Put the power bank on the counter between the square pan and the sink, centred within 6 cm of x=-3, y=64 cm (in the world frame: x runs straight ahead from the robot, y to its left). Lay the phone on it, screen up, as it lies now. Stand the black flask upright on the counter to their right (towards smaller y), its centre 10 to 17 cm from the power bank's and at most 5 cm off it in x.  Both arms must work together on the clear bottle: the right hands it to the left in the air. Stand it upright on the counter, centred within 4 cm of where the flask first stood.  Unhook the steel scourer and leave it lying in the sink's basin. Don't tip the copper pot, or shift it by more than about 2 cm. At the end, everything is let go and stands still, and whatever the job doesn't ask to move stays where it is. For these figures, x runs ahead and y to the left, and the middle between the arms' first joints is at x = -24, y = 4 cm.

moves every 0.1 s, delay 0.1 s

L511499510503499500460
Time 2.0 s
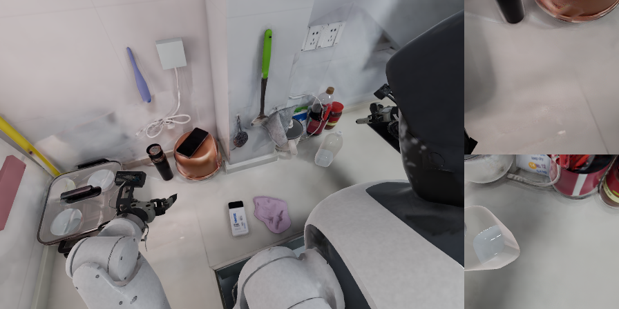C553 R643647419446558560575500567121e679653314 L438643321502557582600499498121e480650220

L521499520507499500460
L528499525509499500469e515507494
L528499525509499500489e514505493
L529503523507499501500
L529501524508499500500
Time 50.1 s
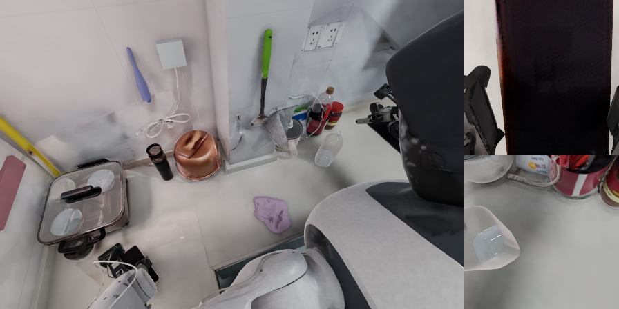C553 R643647419446558560575500567121e679653314 L410705277461585535572505570079e455580225

L499506499
L499505500
L499504500
L499503500
L499503500
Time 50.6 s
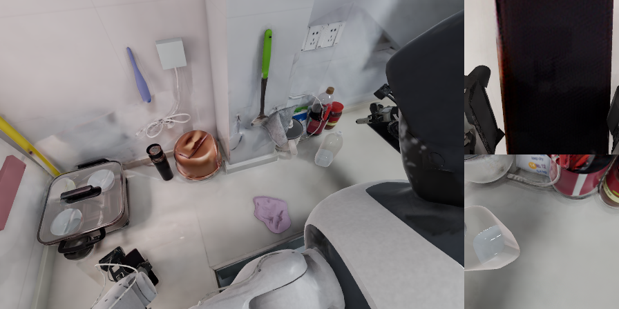C553 R643647419446558560575500567121e679653314 L409709275461585535572505570079e454583225

L499503500
L499502500
hold
L500499502
L501499502
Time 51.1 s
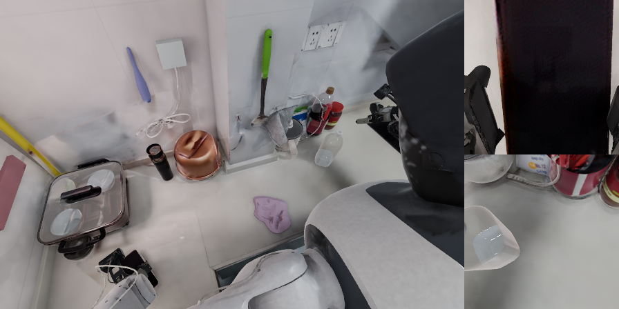C553 R643647419446558560575500567121e679653314 L409710274461585535572505570079e453584226

L501499502
L501499502
hold
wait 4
L499499500500499501518
L499499500500499501518
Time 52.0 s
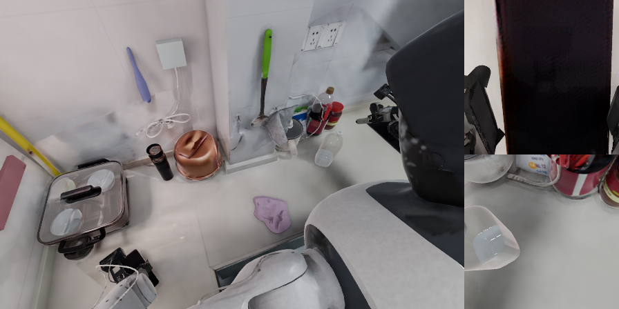C553 R643647419446558560575500567121e679653314 L409710275460585535572505570079e453584225

L500500501500500500516
hold
L498485511501501501500
L496471523503502501500
L499476533505503503500
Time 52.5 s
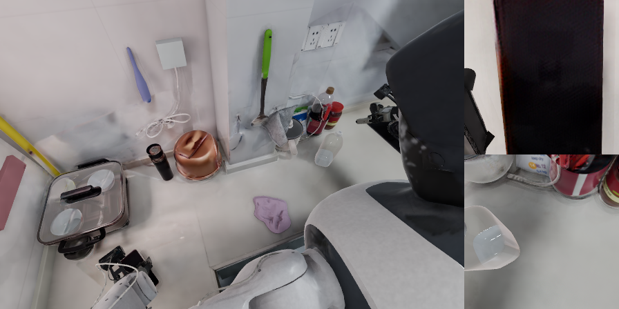C553 R643647419446558560575500567121e679653314 L409707277460584536572505569095e454583225

L506490535506504504500
L514499536507505503500
L513499535507505504500
L513499534507505504500
L514499535507505503500
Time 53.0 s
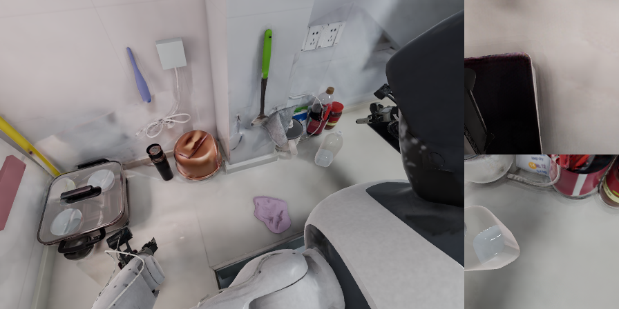C553 R643647419446558560575500567121e679653314 L412702294457577548577503564095e453585226

L513499535507505503500
L513498535507505504500
L513498535507505504500
L513498535507505503500
L510496535507505503500
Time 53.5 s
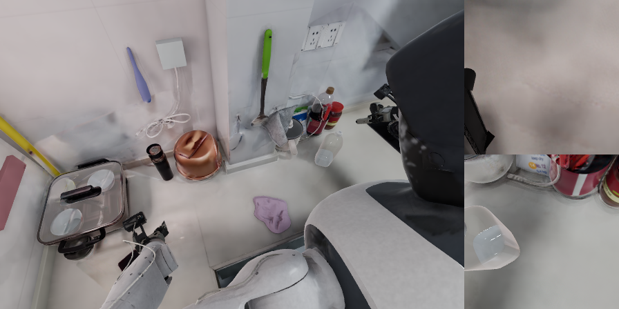C553 R643647419446558560575500567121e679653314 L418701311457567560582501557095e451593228

L508494535507505504500
L507491535507504504500
L506489535507504503500
L503486534507505503500
L501484533506505503500
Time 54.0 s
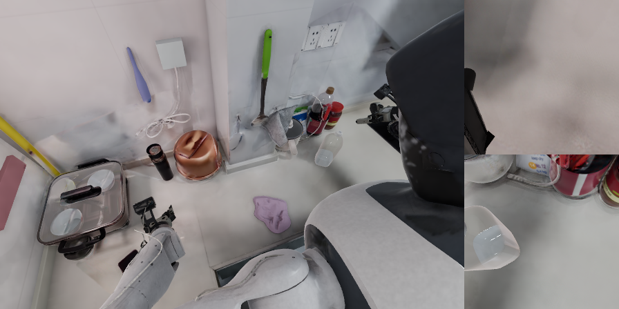C553 R643647419446558560575500567121e679653314 L422697328459557571587500550095e450600231

L499479537507505503500
L498474543508506504500
L497470548509506504500
L496469550510507504500
L496468551510507504500
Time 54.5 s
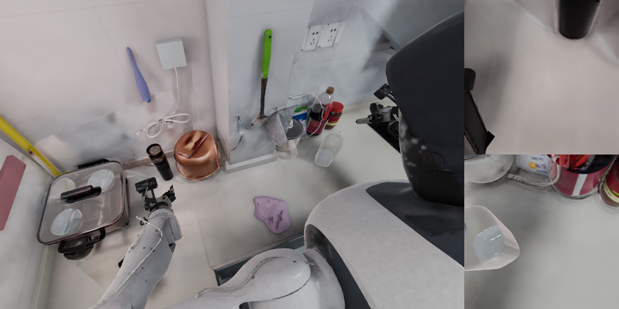C553 R643647419446558560575500567121e679653314 L422685349465544582592499540095e449606235

L495468550509506505500
L498479531506504503500e501517509
L499492511e502509501
L499504498
L501503499
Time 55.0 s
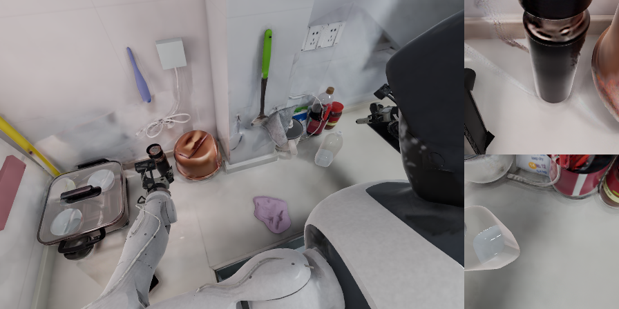C553 R643647419446558560575500567121e679653314 L420675364469534589594500533095e449613240

hold
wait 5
L496504505502507500500
L492507511504514501500
L484508512505515502500
L485508513505515501500
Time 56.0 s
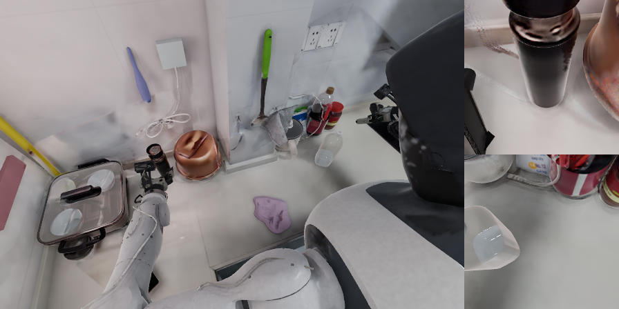C553 R643647419446558560575500567121e679653314 L420677367483531594598499519095e450617243

L485508516505513501500
L486508521505512501500
L490507525503506501500
L493504524
L499502521
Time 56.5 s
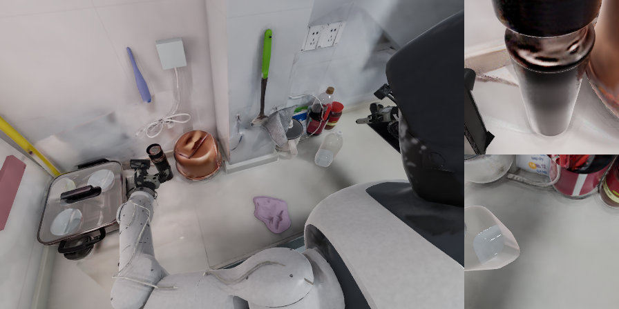C553 R643647419446558560575500567121e679653314 L415682376501524597600500499095e453628257

L499501512
L499501510
L499501510
L500501511
L499500509
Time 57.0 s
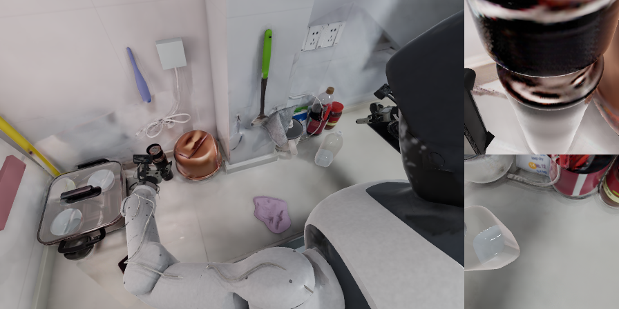C553 R643647419446558560575500567121e679653314 L415683383501524597600500499095e455631264

L499500507
L500500506
L500500506
L499500506
L499500506
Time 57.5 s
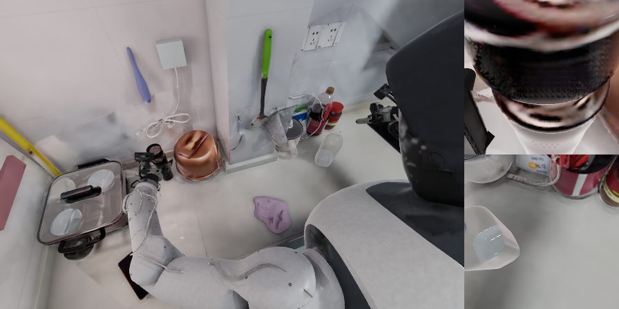C553 R643647419446558560575500567121e679653314 L415684386501524597600500499095e457632268

L499499504
L500498502
L500498500
L500498500
L498498500
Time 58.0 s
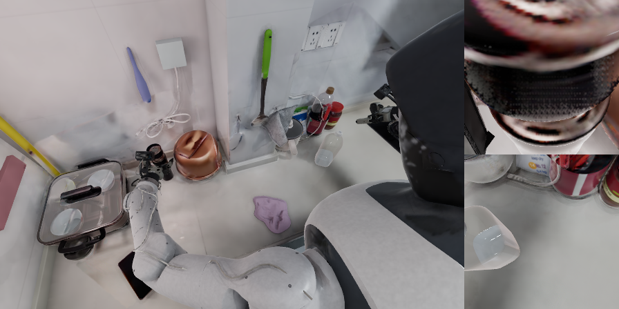C553 R643647419446558560575500567121e679653314 L416684387501524597600500499095e457632270

L498499499
hold
hold
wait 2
L500499500500500500460
L500499500500500500460
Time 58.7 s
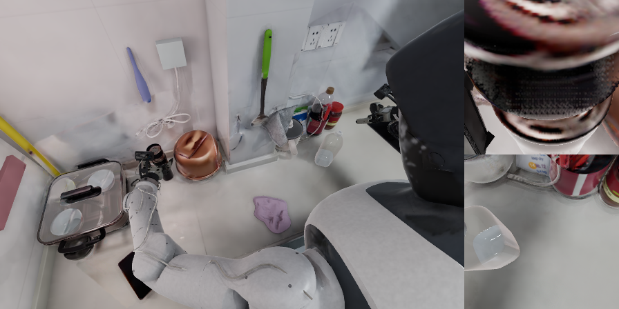C553 R643647419446558560575500567121e679653314 L415684387501524597600500499090e457632270

L500500500500500500460
L500501500500500500460
L500501500500500500460
L500501501499500500460
hold
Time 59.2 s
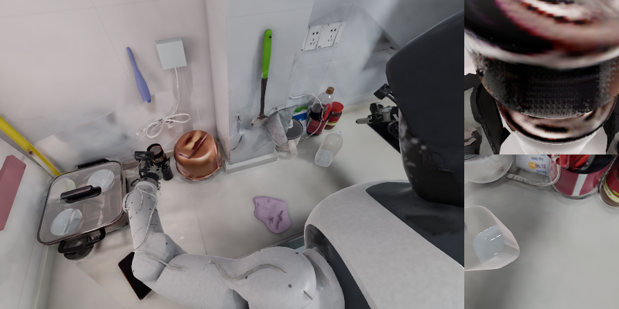C553 R643647419446558560575500567121e679653314 L415684387501524597600500499070e457632269

hold
hold
hold
L503489486
L506478472500499500490
L506481464501498500490
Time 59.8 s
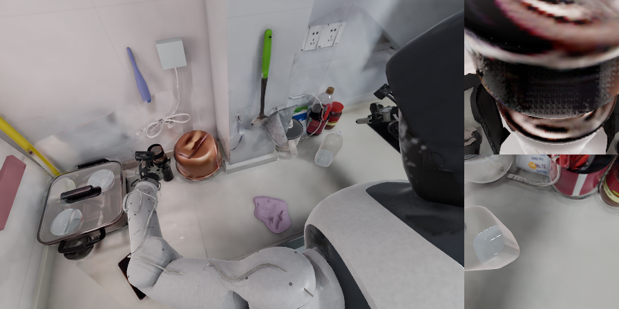C553 R643647419446558560575500567121e679653314 L416682384500525597600500500070e455630264

L510491465501498500490
L513498465501498500490
L510496465501498500490
L509496466500498499490
L510496466500497500490
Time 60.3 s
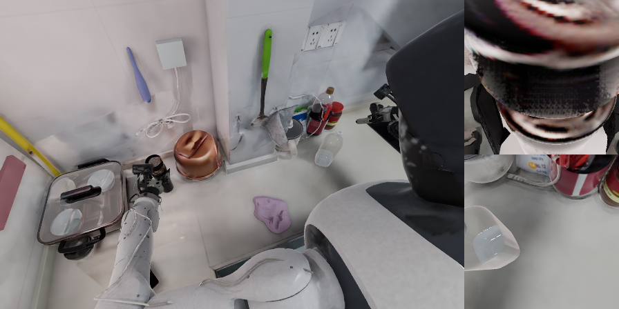C553 R643647419446558560575500567121e679653314 L420679366496525597600500504070e450620244

L511497466501497500490
L511499465
L510499465500498500490
L509498465500497500490
L511498466500497500490
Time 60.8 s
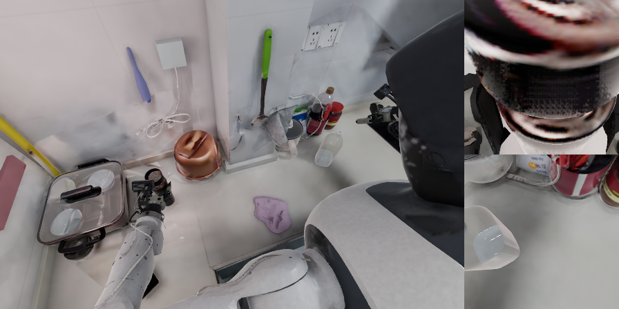C553 R643647419446558560575500567121e679653314 L425679349491524597600500510070e450608234

L510499466500497500490
L510498466500498499490
L510498465500497500490
L509498465500497500490
L511499466500498499490
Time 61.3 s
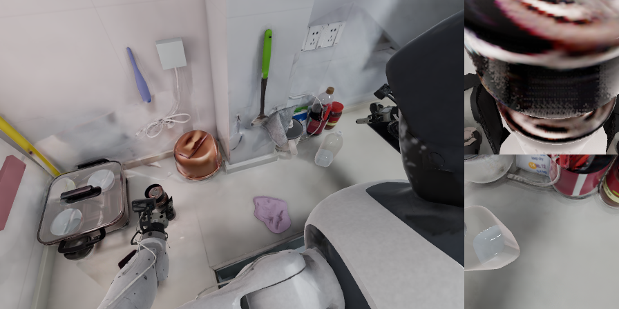C553 R643647419446558560575500567121e679653314 L429678332485524596599500515070e450596230

L509498466500497500490
L509498466499497500490e501479504
L510499466499497500490e501481506
L510499466500498500490
L511499466500497500490
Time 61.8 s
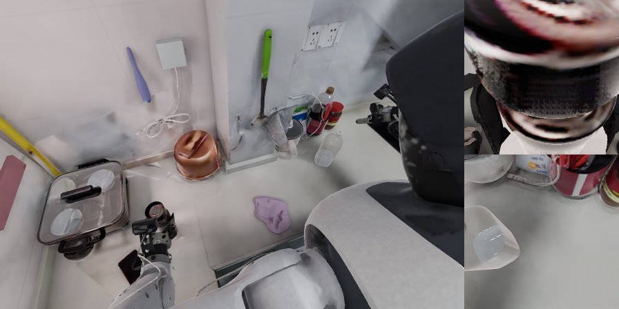C553 R643647419446558560575500567121e679653314 L434678314481524595598500520070e451587230

L509499465500497500490
L506499480
L505503483499499500490
L506502482500499500490
L506504479500498500490
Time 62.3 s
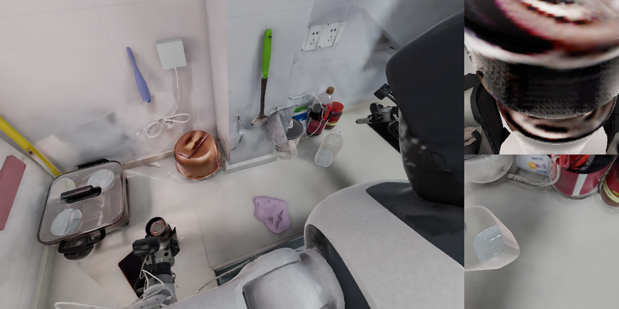C553 R643647419446558560575500567121e679653314 L437679301477525594597500523070e451585230

L503501489
L503504493
L503505494
L503506492
L502504494
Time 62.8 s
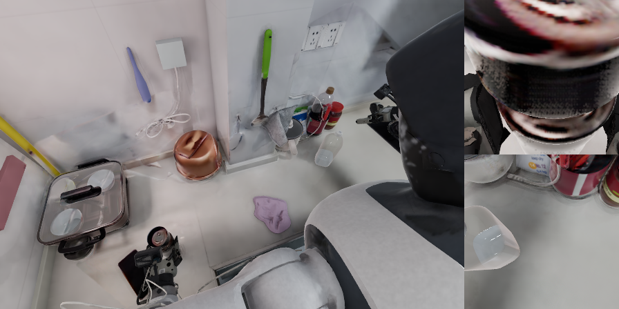C553 R643647419446558560575500567121e679653314 L439681295476525594597500525070e451587230

L501503496
L501502497
L501501497
L502501497
L502501497
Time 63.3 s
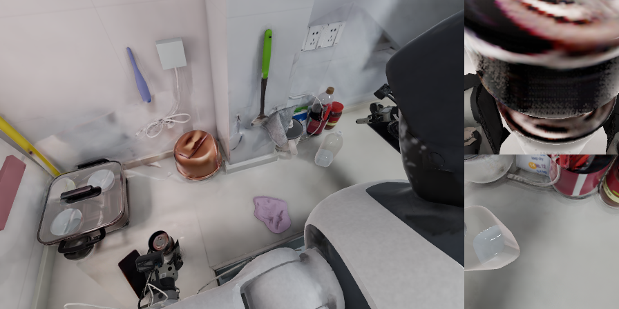C553 R643647419446558560575500567121e679653314 L440684293476525594597500525070e451589230

L501501497
hold
hold
hold
hold
R497502491501500501500 L500500499500500500540
